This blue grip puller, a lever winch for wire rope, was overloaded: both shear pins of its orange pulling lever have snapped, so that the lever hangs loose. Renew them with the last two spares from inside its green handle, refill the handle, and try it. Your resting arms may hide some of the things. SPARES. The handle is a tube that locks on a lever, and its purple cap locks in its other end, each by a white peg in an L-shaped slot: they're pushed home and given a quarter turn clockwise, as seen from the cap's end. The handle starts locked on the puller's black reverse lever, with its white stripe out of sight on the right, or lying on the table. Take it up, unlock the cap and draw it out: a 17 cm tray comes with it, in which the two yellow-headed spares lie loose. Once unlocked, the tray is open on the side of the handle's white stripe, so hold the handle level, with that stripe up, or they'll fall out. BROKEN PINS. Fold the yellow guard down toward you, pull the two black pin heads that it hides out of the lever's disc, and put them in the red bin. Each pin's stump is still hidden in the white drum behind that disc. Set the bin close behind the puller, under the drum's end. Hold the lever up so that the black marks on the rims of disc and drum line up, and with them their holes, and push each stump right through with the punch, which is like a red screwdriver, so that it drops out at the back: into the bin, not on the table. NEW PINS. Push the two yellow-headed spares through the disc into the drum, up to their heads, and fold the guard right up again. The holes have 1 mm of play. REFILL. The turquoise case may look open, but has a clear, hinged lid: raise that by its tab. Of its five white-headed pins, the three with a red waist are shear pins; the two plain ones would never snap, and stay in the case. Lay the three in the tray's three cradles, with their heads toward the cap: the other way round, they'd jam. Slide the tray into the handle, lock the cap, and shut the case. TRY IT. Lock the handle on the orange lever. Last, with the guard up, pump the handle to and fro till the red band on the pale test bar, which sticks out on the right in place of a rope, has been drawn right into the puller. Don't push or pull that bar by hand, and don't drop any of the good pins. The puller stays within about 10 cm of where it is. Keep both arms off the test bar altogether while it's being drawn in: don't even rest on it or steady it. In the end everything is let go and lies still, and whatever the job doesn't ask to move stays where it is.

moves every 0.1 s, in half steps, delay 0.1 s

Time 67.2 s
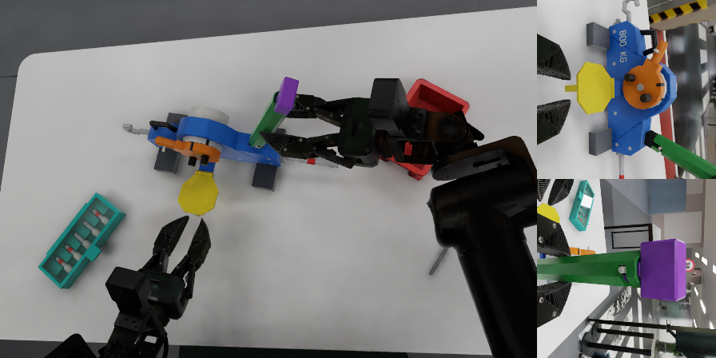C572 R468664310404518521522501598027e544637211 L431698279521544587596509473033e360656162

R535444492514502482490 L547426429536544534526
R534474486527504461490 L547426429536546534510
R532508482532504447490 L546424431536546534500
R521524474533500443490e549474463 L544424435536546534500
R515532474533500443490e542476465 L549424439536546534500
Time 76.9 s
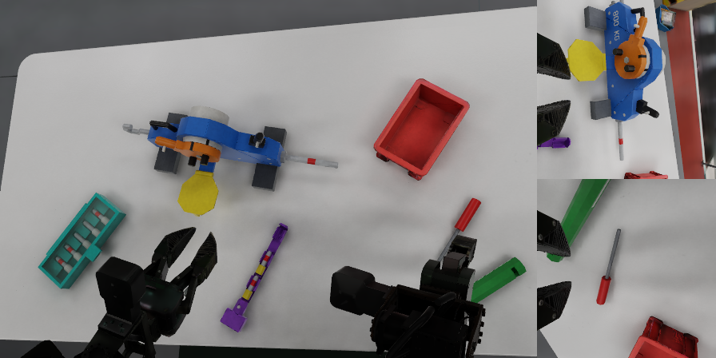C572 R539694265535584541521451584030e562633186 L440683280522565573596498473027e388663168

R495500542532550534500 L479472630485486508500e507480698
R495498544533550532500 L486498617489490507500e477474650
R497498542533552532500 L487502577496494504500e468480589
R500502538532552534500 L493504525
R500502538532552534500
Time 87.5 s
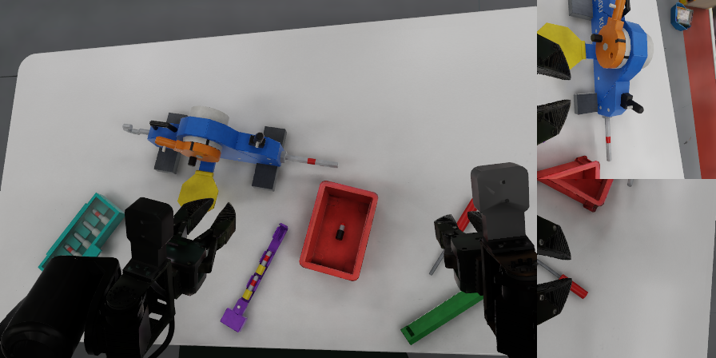C572 R536686277496587549600500508023e567629177 L440684288519571568597500474025e360650207

L420518567500490500500e472484495
L460540566500492500500
L490532535
L499510512
L504498500
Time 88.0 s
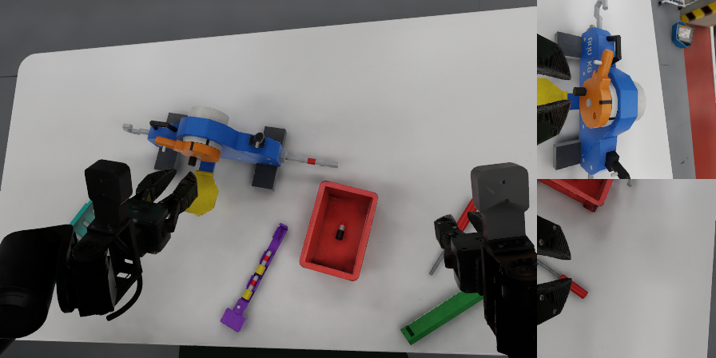C572 R536686277496587549600500508023e567629177 L429689300515571569598500479025e355647207

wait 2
L505512513
L509524525
L506530531
L508530531
L504518519500500500474
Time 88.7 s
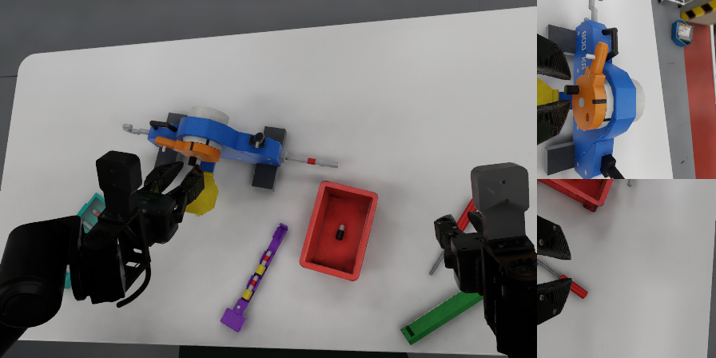C572 R536686277496587549600500508023e567629177 L431694305515571569598500479025e357647209

L502506504500502500474
L500500500500502500483
L500500500500500500489
L500500500500500500489
L500500500500500500489
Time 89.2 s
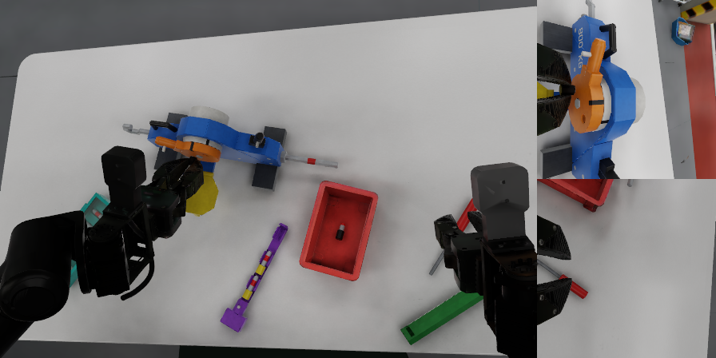C572 R536686277496587549600500508023e567629177 L431695306516571569598500478012e357647209

L495500477
L489500454
L514478431
L537454424500504500490
L585454429500510498490
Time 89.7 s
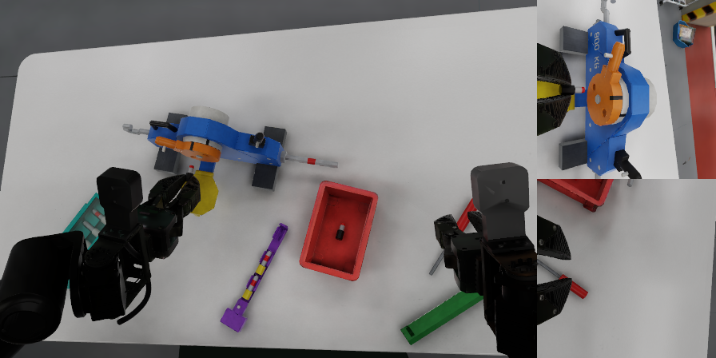C572 R536686277496587549600500508023e567629177 L433690294516571569597500478012e358649206

L612470438500510500490
L637490443500510498490
L640502452500508498490
L638518460e617534497
L639524464e619526496
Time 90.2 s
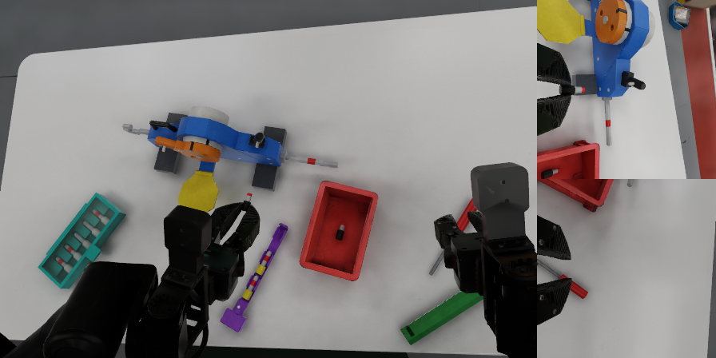C572 R536686277496587549600500508023e567629177 L464687282519570569596501472012e377656207

L637530462
L637530464
L600540473
L565554481
L523540491
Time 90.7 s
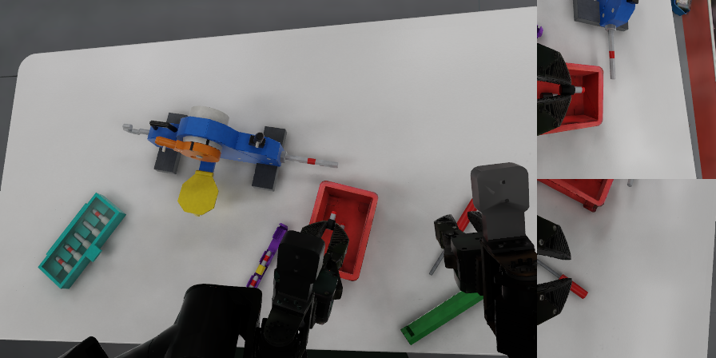C572 R536686277496587549600500508023e567629177 L491696276520570569596500472012e399658206

L509516491e503496506
Le497496510
hold
hold
hold
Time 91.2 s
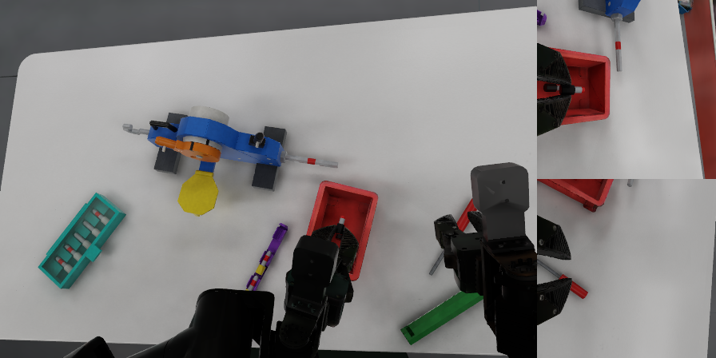C572 R536686277496587549600500508023e567629177 L493698275520570568596500472012e400658206

hold
L498524502
L496544502
L494556497
L496554496
L498532496498500500514e491498509
L498512498500500500509e493496511
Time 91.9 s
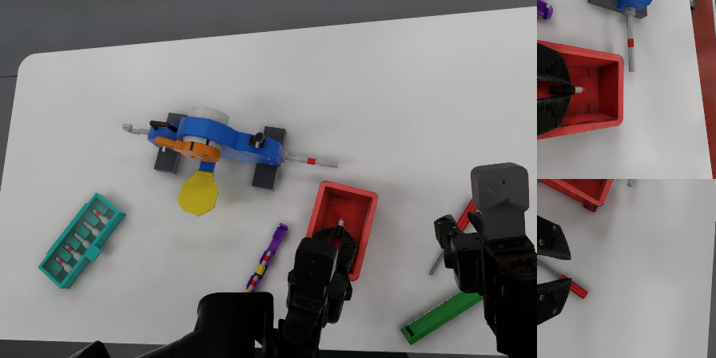C572 R536686277496587549600500508023e567629177 L492709275520571567596499472013e399658205

L500498504502502500507
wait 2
L504498500
hold
L502464500
L502430498
